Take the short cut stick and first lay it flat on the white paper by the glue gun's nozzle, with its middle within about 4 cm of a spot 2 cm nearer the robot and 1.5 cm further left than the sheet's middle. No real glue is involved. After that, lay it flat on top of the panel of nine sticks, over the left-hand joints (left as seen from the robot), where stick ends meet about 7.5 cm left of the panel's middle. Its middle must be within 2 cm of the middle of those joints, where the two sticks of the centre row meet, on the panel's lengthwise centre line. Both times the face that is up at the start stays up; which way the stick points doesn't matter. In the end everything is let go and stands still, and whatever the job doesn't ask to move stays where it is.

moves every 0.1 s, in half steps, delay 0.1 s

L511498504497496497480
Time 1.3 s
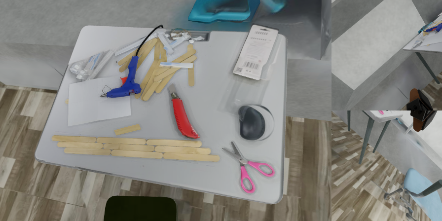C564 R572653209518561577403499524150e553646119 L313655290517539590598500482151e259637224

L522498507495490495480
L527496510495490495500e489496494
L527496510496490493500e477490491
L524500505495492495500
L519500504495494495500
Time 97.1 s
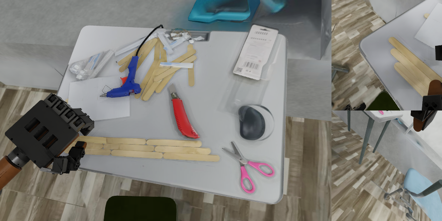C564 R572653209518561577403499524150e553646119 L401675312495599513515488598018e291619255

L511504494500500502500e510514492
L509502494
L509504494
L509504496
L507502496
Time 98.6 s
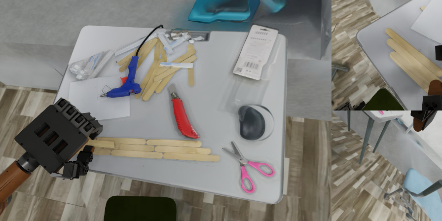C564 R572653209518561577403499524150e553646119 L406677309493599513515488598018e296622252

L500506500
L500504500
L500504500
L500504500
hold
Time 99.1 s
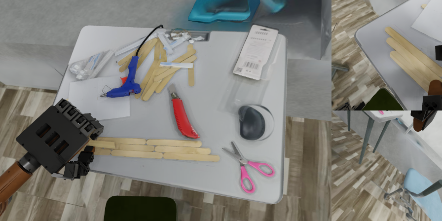C564 R572653209518561577403499524150e553646119 L406678309493599513515488598018e296622252

hold
hold
hold
L500502498500502502521
L500500498500502502521
L500498498500500500508
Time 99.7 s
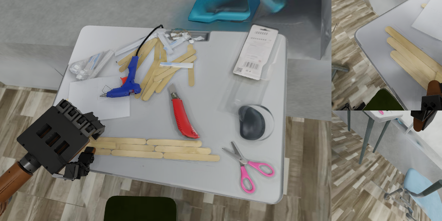C564 R572653209518561577403499524150e553646119 L406678309493599513516488598034e296622252

hold
L500496500
L500492500
L500482500
L500474500
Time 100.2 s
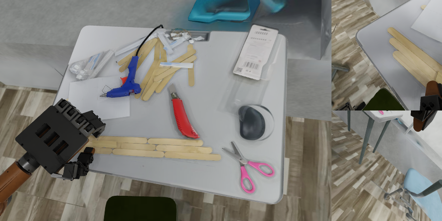C564 R572653209518561577403499524150e553646119 L406677309493599513515488598039e296622253

L500482500
L498484498500500500510
L493478497500500500510
L491474498
L490474500
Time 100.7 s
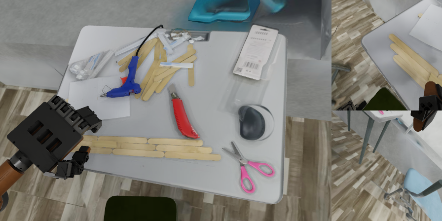C564 R572653209518561577403499524150e553646119 L405671309493599513515488598050e294620254

L492474500
L494480499
L489484496500502500510e485500499
L483482496500502502510e479498498
L479482496
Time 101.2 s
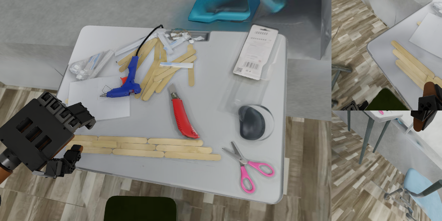C564 R572653209518561577403499524150e553646119 L402665308493599513516488598059e290617256

L481480496
L481482496
L487486497
L485488497500500500510
L479486496500500500510
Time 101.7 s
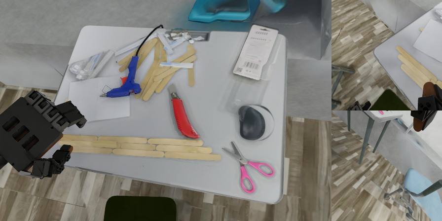C564 R572653209518561577403499524150e553646119 L397660307493599513515488598064e285614257

L476486495
L476486495
L476486495
L483488496
L493496497
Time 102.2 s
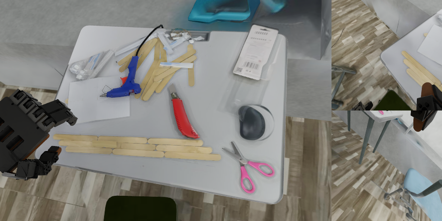C564 R572653209518561577403499524150e553646119 L392656306493599513515488598071e280611258

L498500500
hold
hold
hold
hold
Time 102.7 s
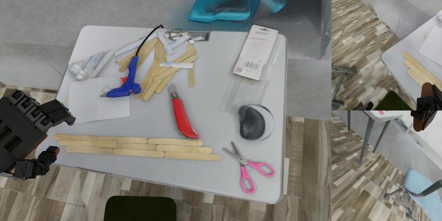C564 R572653209518561577403499524150e553646119 L391656306493599513515488598071e279610258

hold
hold
hold
hold
hold
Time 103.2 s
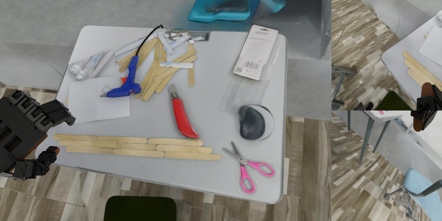C564 R572653209518561577403499524150e553646119 L391656306493599513516488598070e279610258

hold
hold
hold
hold
hold
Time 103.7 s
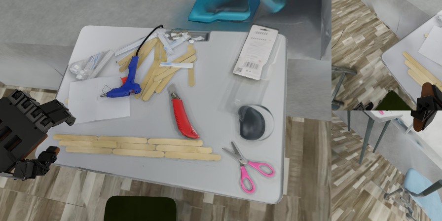C564 R572653209518561577403499524150e553646119 L391656306493599513516488598070e279610258

done
